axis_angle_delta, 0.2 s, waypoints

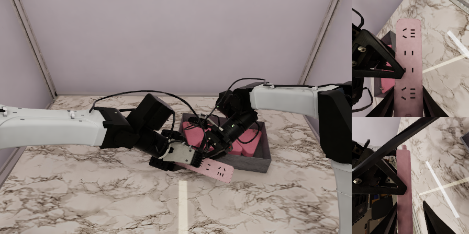R 259 -81 130, -47 73 -50, 46 -28 -84, 47. L 252 -36 134, 20 -67 -71, -77 34 -54, 45. Camera -168 -8 632, 77 0 -64, 1 -100 1

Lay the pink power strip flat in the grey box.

right position: -0.4 0.7 0.7; rotation: 0.59 -0.78 -0.20 2.3; gripper: 4.8
left position: 0.0 0.1 0.0; rotation: -0.04 0.55 0.83 0.3; gripper: 0.0
